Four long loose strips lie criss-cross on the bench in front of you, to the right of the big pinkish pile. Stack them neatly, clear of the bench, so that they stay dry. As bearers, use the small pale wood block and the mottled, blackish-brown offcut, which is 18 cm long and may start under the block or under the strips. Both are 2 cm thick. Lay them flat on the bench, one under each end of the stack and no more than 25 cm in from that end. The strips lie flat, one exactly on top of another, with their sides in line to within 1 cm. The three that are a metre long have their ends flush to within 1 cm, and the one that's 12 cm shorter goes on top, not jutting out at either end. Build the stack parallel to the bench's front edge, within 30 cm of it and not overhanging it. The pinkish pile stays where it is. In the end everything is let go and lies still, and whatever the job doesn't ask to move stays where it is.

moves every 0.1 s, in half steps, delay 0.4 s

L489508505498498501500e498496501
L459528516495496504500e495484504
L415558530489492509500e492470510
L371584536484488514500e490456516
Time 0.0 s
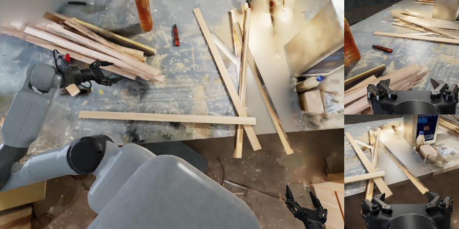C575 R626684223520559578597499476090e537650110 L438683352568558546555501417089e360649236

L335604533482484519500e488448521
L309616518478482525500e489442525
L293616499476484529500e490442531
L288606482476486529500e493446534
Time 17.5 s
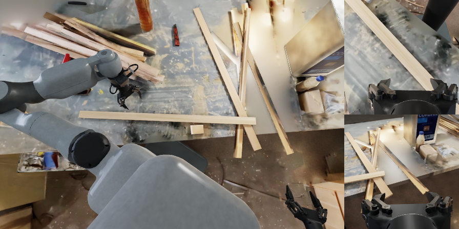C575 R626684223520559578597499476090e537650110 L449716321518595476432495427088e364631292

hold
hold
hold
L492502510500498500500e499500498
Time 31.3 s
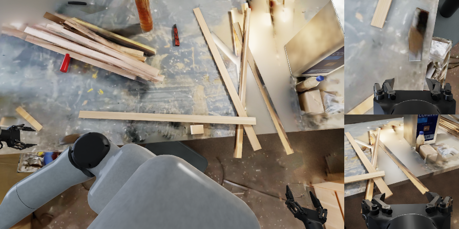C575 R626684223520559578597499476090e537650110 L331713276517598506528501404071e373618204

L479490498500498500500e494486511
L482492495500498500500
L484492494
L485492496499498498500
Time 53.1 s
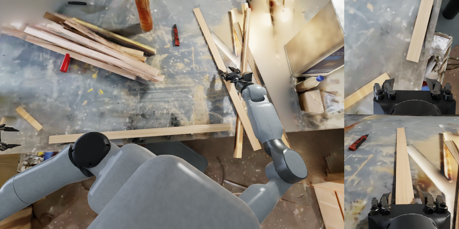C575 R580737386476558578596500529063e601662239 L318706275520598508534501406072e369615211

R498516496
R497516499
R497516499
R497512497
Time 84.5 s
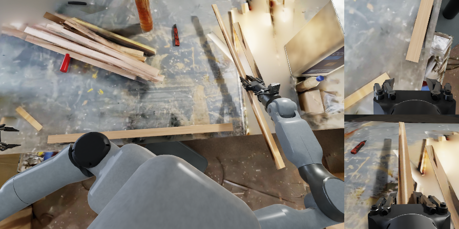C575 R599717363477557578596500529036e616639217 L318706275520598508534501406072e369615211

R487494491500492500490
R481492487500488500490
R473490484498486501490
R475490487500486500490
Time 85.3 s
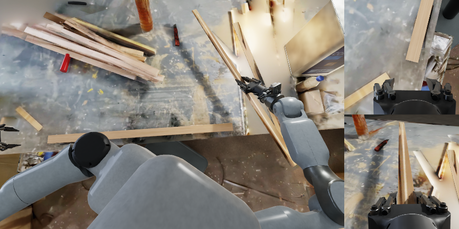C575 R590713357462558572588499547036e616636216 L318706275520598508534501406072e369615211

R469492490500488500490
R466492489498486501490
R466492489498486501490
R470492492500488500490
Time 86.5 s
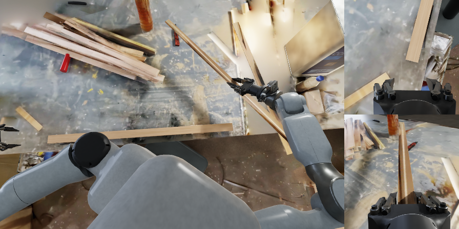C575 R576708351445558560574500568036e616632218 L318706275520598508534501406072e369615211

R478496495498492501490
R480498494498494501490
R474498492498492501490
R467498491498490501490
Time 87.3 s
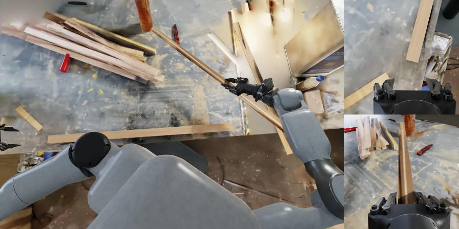C575 R566706348438559552564499577036e615631221 L318706275520598508534501406072e369615211

R466496493498490501490
R468498492498492501490
R467498491498492501490
R466500489498490501490
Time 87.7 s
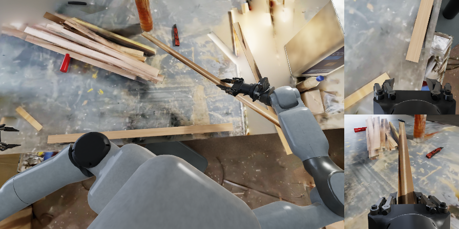C575 R560705347434558548558499581036e615630223 L318706275520598508534501406072e369615211

R464500488498490501490
R465500490498492501490
R465500491498492501490
R465500490498490501490
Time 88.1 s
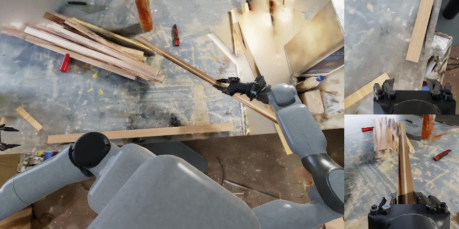C575 R555704345432559544553499585036e614630225 L318706275520598508534501406072e369615211

R465498490498490501490
R466500489498492501490
R466500489498492501490
R464502488498492501490
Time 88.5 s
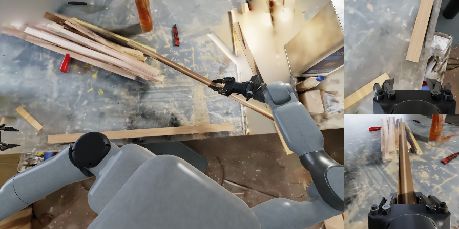C575 R549704344429559539548499588036e613629227 L318706275520598508534501406072e369615211

R464500488499492503490
R465502490499492503490
R466502489498492501490
R464502488498492501490
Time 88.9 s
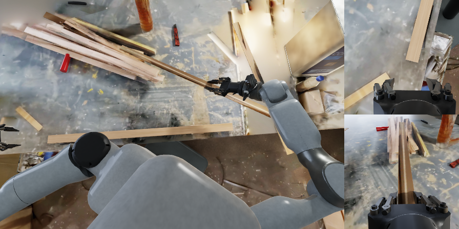C575 R543703342427559535543499590036e612629230 L318706275520598508534501406072e369615211

R463502486498492501490
R466502487498492501490
R466500489498492501490
R466500487498492501490
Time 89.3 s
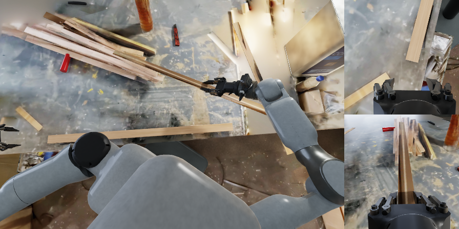C575 R537703341426559531538499592036e611629232 L318706275520598508534501406072e369615211

R464502488498494501490
R464502488498494501490
R466502487498494501490
R466502489498494501490
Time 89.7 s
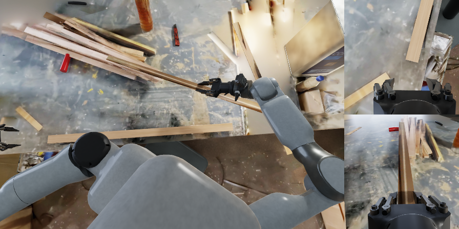C575 R532703339424559527533499594036e610629234 L318706275520598508534501406072e369615211

R466502489498494501490
R466504489498494501490
R466504487498494501490
R466504487498494501490
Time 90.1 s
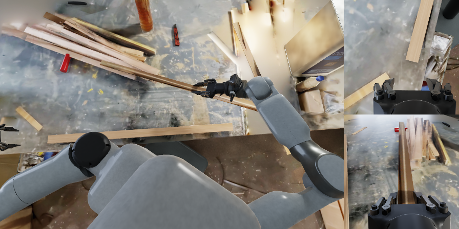C575 R526703337423559524529499596036e609628236 L318706275520598508534501406072e369615211

R465504485498494501490
R467504486498494501490
R467504486498494501490
R467506486498494501490
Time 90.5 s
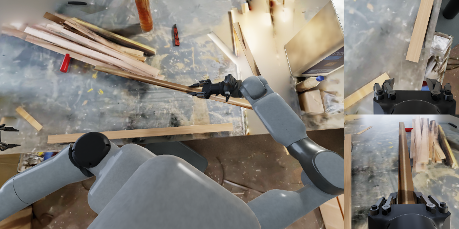C575 R520704335422560520525499597036e608628238 L318706275520598508534501406072e369615211

R465506485496494502490
R465506485496494502490
R466506483
R465506481499496503490
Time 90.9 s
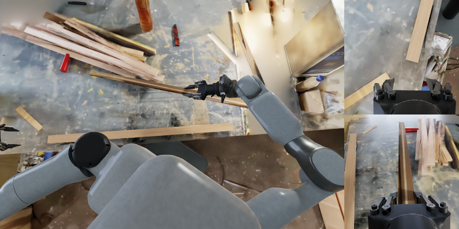C575 R515704333422560517521499598036e607628240 L318706275520598508534501406072e369615211

R466508483499494503490
R466508483498494501490
R466506483496494502490
R468506482
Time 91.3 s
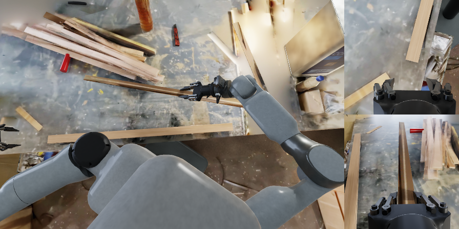C575 R509705331421560514517499599036e606628242 L318706275520598508534501406072e369615211

R468508482498496501490
R468508482498496501490
R467510480496494502490
R469510479
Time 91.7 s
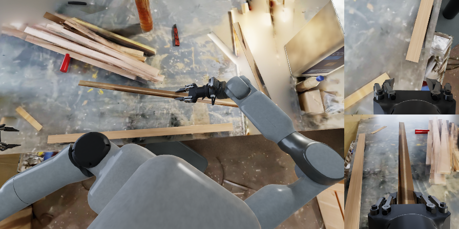C575 R504705329421560511513499599036e605629243 L318706275520598508534501406072e369615211

R468510477498496501490
R468510477
R468512477496496502490
R470512476496494502490
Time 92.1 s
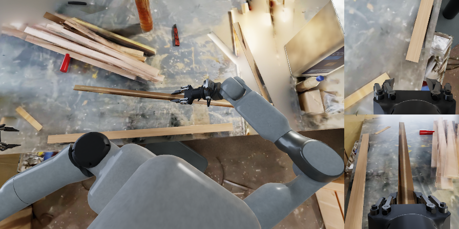C575 R498706326420559509510499599036e604629245 L318706275520598508534501406072e369615211

R470512478496494502490
R470512476
R470514476498496501490
R471514474
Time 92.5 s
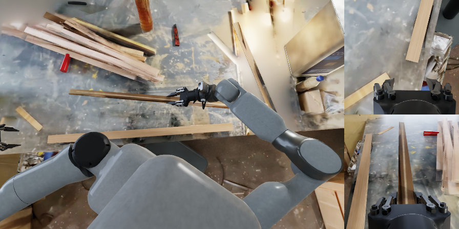C575 R493707323420559507508499600036e603630246 L318706275520598508534501406072e369615211

R471514474496496500490
R471514474
R471514474496496502490
R471512474
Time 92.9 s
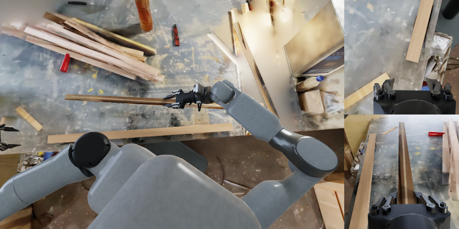C575 R488709320420559505505498600036e602631248 L318706275520598508534501406072e369615211

R472512473498496501490
R472514473
R473516470496496500490
R473516470
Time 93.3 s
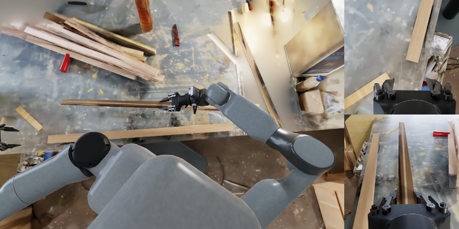C575 R484710317420559503503499600036e601632249 L318706275520598508534501406072e369615211

R474516472498496501490
R474516472
R473514470496496502490
R473514468
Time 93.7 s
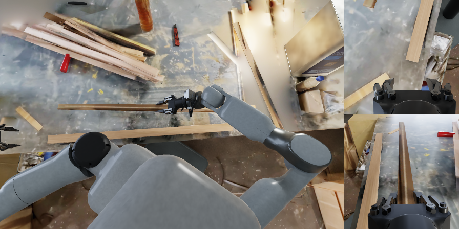C575 R479712313420559501501499600036e600632251 L318706275520598508534501406072e369615211

R473516470
R475516469497496499490
R477516469
R477516469e498526501
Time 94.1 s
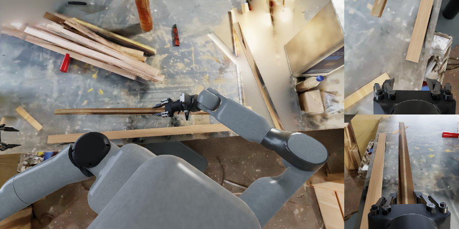C575 R475714310419559500499498600036e599634252 L318706275520598508534501406072e369615211

R477518469e499530498
R474514468497498503490
R475512469
R475514469496496502490
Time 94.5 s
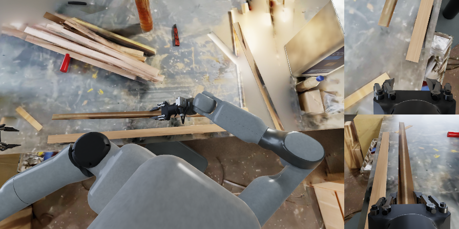C575 R471716306420560499497498600036e598635253 L318706275520598508534501406072e369615211

R476516467
R478518466
R479518468
R480518465
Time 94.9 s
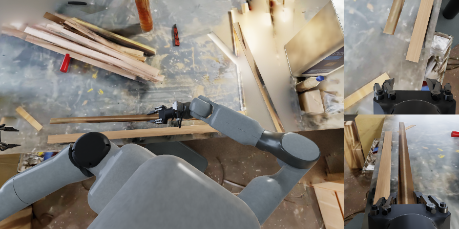C575 R468719302420559498496498600036e598639253 L318706275520598508534501406072e369615211

R479518463496496502490
R479520463e497530497
R480518465e498532496
R479514468
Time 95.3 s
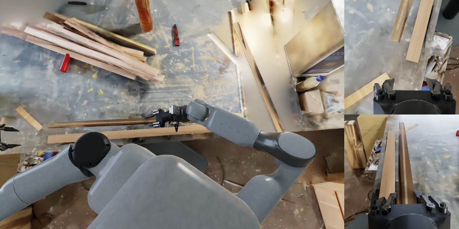C575 R464721298420559497495498600036e597641253 L318706275520598508534501406072e369615211

R485508476
R487512477
R488516474
R489516472
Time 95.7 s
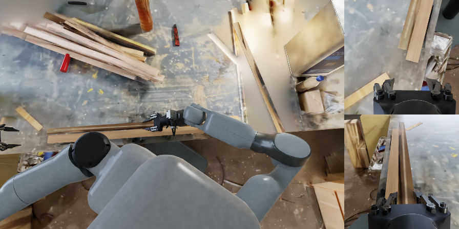C575 R461725293420559495493499600036e596644253 L318706275520598508534501406072e369615211

R488514474
R489512476497498499490
R490512478e498526495
R489510476e499528492
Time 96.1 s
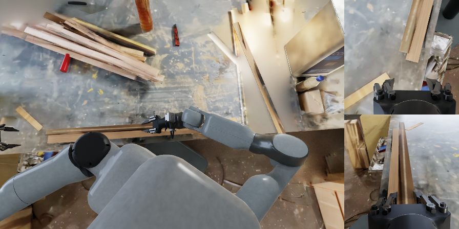C575 R460726291419559496494499600036e596646253 L318706275520598508534501406072e369615211

R488506479
R490506483
R491508484
R493506484
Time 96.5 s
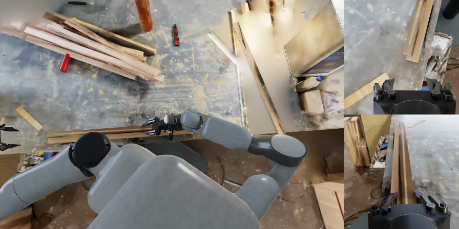C575 R459729289420560495493498600036e596648253 L318706275520598508534501406072e369615211

R494508481
R494510481
R494512481e499524494
R492512482e499526492
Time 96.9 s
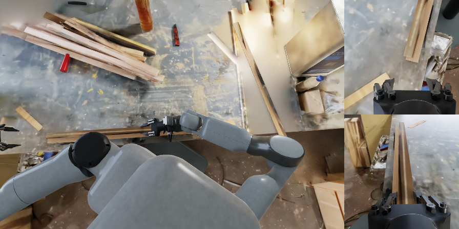C575 R458729288420560496493499600036e596651252 L318706275520598508534501406072e369615211

R492510482
R493508485
R494508487
R495506489
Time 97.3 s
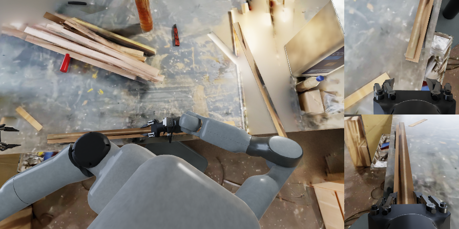C575 R458731287420560495493498600036e596652252 L318706275520598508534501406072e369615211

R495504489
R495504489
R495504489
R496502491
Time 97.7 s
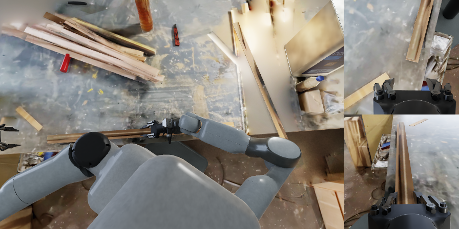C575 R458732286420560495493499600036e596654251 L318706275520598508534501406072e369615211

R498500495
R498500495
R498500496
hold
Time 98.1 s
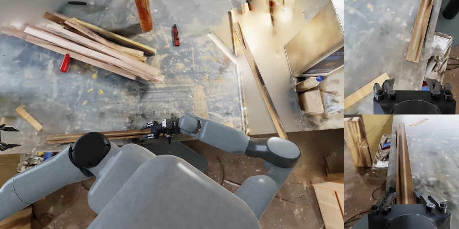C575 R457733285420560495493499600036e596655251 L318706275520598508534501406072e369615211

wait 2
R499498498500498500529
R499498498500498500529
R502502499500500500525
R507510501499500498508
R507512501
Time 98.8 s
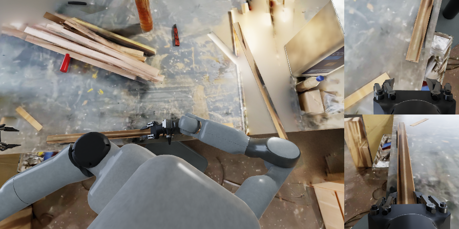C575 R457733285420559494493500600037e596655251 L318706275520598508534501406072e369615211

R510512502
R509512500
R507512501
R507494501
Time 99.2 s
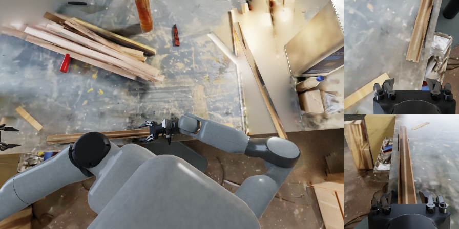C575 R456731284419558494492499600063e595655251 L318706275520598508534501406072e369615211

R509476500
R510454502
R511446504
R509454505
R509466505
R511488504
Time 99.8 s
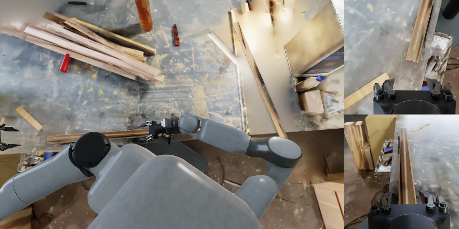C575 R456727284419558493492500600063e596653251 L318706275520598508534501406072e369615211

R511502504
R510512502
R510512502
R508510503
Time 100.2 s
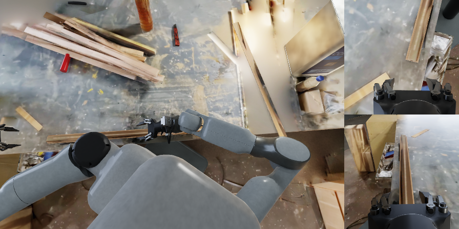C575 R455717284419558493491499600063e598648251 L318706275520598508534501406072e369615211

R508510503
R508508503
R508508503
R508508503
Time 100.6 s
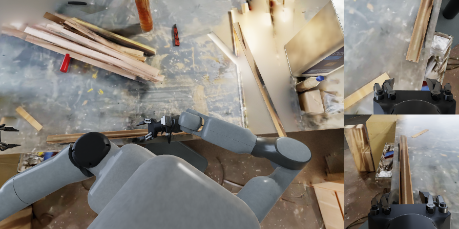C575 R456717284419558494492499600063e598648251 L318706275520598508534501406072e369615211

R507508501
R505508502
R505508502
R503506501
R503506503
R503506503
R503506503
R503506501
R503506501
R503504501
R503504501
R503504501
R503504501
R503504501
R502504499
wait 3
R505502511500502500500e500500500
R515508539499508498500e503502497
R535514578497518499500e504504494
R558518619497526499500e508506488
R586524652497534499500e510508484
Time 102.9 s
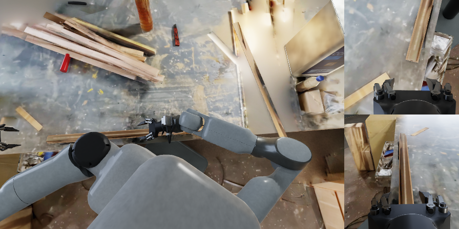C575 R457718285419559494492500600063e598647251 L318706275520598508534501406072e369615211

R612526675498540501500e511508482
R646530688497546499500e513510481
R679532693499550498500e514510478
R710528688500554500500e513512476
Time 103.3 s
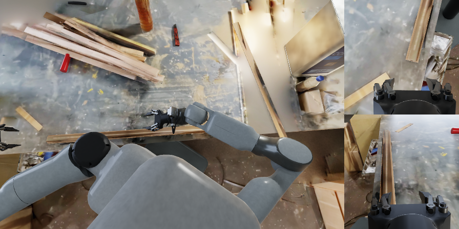C575 R465721302420560503505501600063e599648249 L318706275520598508534501406072e369615211

R742526676498558501500e514512474
R768522656500558500500e514512474
R784518629501558502500e514512474
R796516597501558502500e513512475
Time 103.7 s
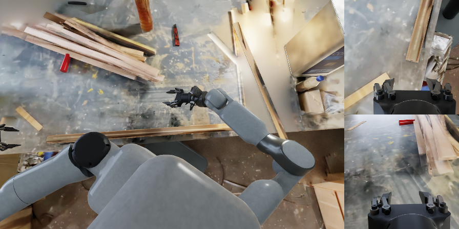C575 R495727338425560527536502593063e601650246 L318706275520598508534501406072e369615211

R797512566502556499500e513510475
R790506536504554498500e513508475
R772502509504550500500e512508477
R747502488502544499500e509508481
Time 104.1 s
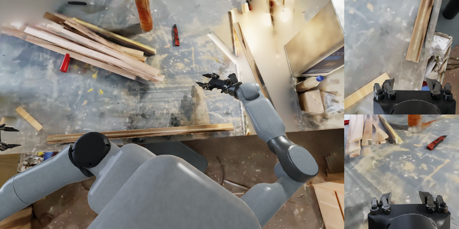C575 R548731367441560554569503572063e604652241 L318706275520598508534501406072e369615211

R712500474502538499500e506508484
R669496470504530498500e505506487
R625498470504522498500e506504489
R572498481502514499500e502504495
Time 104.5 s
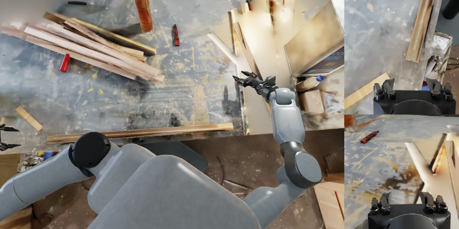C575 R604732374464559573590501544063e606654236 L318706275520598508534501406072e369615211

R529500491e499502498
R504500500
hold
hold
